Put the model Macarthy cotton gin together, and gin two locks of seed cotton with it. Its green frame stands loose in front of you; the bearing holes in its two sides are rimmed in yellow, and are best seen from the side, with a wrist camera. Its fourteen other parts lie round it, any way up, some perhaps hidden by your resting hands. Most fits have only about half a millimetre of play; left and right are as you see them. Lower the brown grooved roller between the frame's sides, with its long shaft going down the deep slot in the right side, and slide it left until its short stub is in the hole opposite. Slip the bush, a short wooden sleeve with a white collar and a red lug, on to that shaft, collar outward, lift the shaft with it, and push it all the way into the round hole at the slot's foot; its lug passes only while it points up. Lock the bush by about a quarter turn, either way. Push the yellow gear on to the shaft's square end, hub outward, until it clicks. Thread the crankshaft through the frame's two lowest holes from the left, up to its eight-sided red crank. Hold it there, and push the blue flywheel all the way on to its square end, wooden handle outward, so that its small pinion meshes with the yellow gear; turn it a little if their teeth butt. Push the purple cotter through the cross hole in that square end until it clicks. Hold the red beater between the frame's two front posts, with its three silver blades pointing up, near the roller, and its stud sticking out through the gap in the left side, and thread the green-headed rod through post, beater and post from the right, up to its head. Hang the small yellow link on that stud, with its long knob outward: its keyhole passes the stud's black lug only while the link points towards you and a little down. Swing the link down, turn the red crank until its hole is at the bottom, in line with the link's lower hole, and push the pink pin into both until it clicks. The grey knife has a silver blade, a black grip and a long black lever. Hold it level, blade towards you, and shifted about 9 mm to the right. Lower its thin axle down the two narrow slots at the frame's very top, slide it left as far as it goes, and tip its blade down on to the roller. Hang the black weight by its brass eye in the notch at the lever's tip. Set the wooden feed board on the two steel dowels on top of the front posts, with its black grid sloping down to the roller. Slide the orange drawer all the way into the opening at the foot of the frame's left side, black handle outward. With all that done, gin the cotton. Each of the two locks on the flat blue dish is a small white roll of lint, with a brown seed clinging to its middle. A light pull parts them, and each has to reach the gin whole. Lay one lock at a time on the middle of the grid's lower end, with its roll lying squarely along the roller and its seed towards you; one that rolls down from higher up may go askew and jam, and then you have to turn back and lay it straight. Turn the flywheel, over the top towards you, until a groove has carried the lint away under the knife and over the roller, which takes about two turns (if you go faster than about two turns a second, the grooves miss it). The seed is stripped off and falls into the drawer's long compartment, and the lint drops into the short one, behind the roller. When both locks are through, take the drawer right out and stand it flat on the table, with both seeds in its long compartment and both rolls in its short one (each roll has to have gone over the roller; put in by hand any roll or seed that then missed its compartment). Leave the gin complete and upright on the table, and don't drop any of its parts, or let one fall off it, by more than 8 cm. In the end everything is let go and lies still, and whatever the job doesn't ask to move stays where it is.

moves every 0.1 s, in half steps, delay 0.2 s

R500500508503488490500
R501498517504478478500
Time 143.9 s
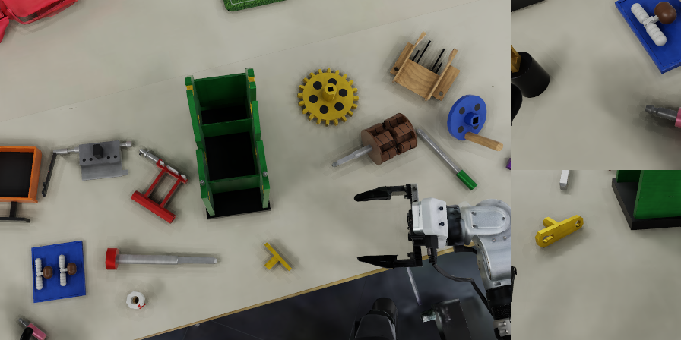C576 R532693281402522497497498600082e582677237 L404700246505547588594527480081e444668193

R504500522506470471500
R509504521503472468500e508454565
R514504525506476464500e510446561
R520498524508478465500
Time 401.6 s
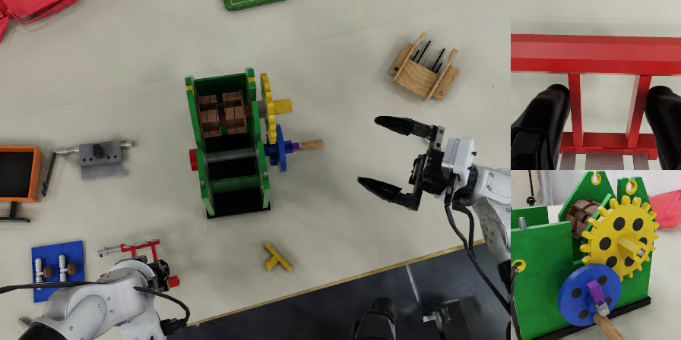C576 R532670303405490529529501596081e585670244 L458701264497598521403502476035e438631224

L513524489
L513516498
L512518493498500499490
L512516493
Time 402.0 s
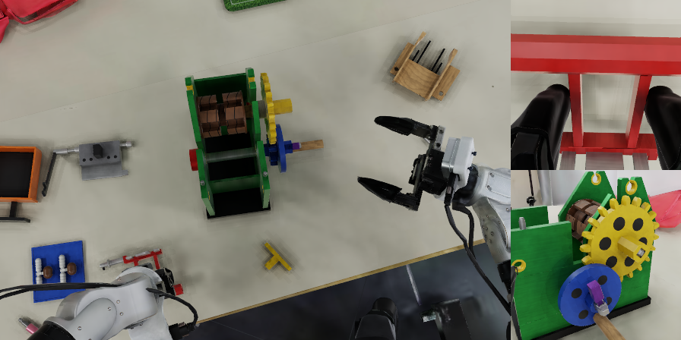C576 R532670303405490529529501596081e585670244 L457705262495598517404500472035e438633225

L510516493
L509516490
L509518490
L509514492
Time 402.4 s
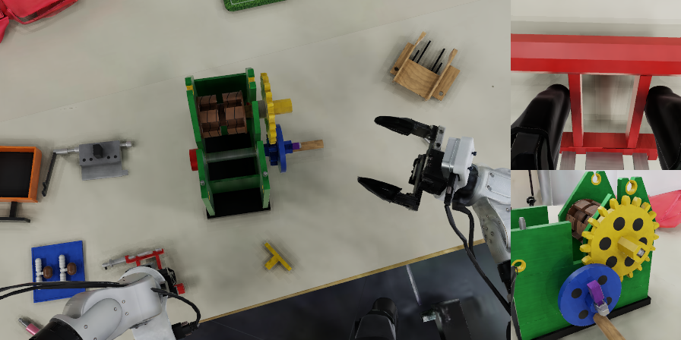C576 R532670303405490529529501596081e585670244 L458707262494598517404499472035e438634226

L509510492
L509506492
L509506492
L509506492
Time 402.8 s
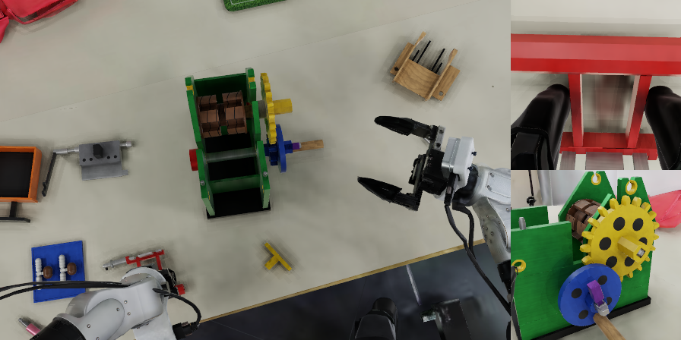C576 R532670303405490529529501596081e585670244 L458708262494598518404499472035e438634226

L509506490
L508504494
L507500498
L507500498
L505500497
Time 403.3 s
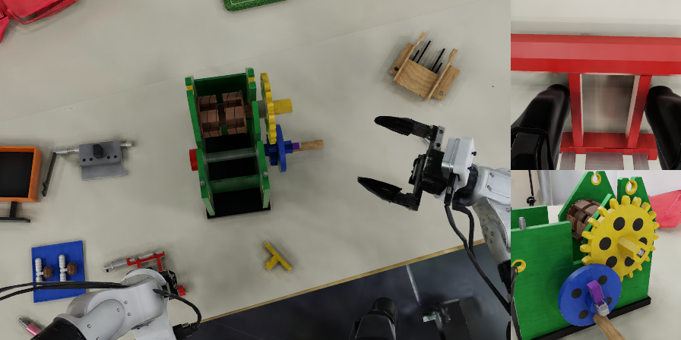C576 R532670303405490529529501596081e585670244 L458709262494598517404499472035e438635226

hold
hold
hold
hold
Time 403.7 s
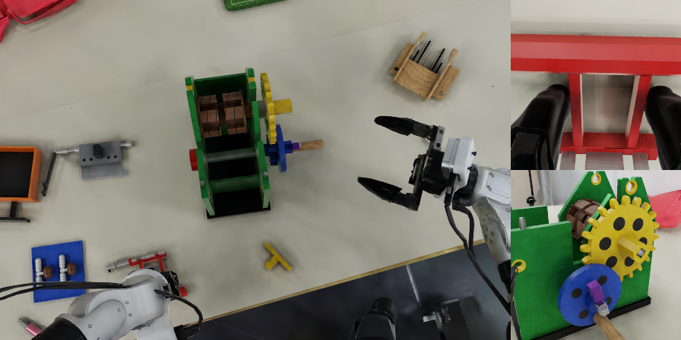C576 R532670303405490529529501596081e585670244 L459709261495598517404500473035e438635227

L500500500500500500520
L500500500500500500520
L500500500500500500517
hold
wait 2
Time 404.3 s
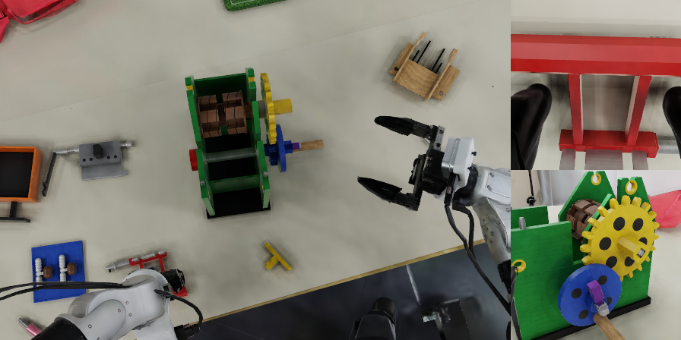C576 R532670303405490529529501596081e585670244 L459709262495598517404500473053e438634226

hold
L502470494
L503440490
L505438489502486492500
L507456490502472486500
L504476495503462482500
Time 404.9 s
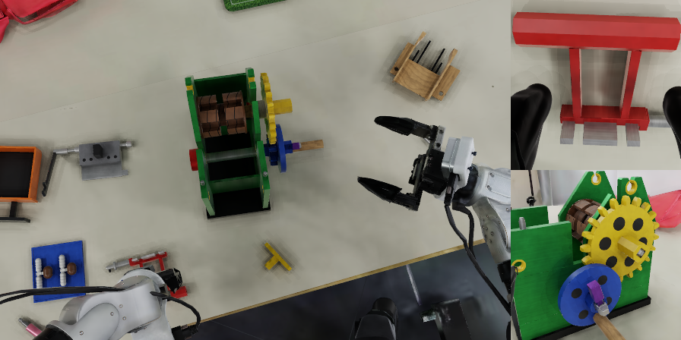C576 R532670303405490529529501596081e585670244 L459701261495598518405501470053e438632222

L501484502505458483500
L497488503502458484500
L495490503502458484500
L491490502500456485500
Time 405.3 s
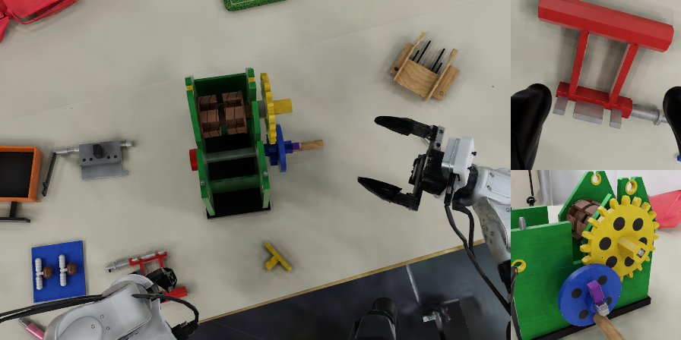C576 R532670303405490529529501596081e585670244 L458698260500598519415510448053e437631216

L491490502500456485500
L494490500498456485500
L494490500496456484500
L496490501494458484500
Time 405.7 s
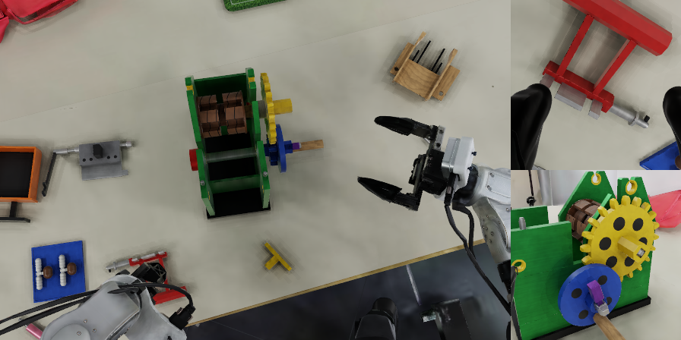C576 R532670303405490529529501596081e585670244 L456696260504598520433517428053e437631213

L495490503494458484500
L494490507494456484500
L494490507494456484500
L492490506492456483500
